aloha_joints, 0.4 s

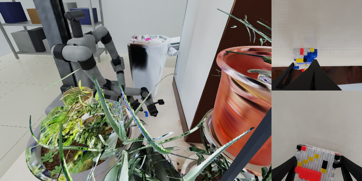R joints 0 -17 -9 -73 -25 58 -16, 505 -10 28, 33 21 -92, 33 -94 -10, 66. L joints -21 18 -78 -82 -108 11 -69, 401 -3 39, 61 19 -77, -22 97 6, 0. Camera 430 -843 818, -8 82 -56, 100 10 0
[-0.362, 0.322, -1.365, -1.433, -1.882, 0.193, -1.199, 0.00, -0.003, -0.303, -0.158, -1.268, -0.434, 1.009, -0.273, 0.73]

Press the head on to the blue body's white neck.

[-0.341, 0.285, -1.354, -1.378, -1.896, 0.189, -1.163, 0.00, -0.014, -0.303, -0.150, -1.240, -0.436, 0.987, -0.277, 0.66]
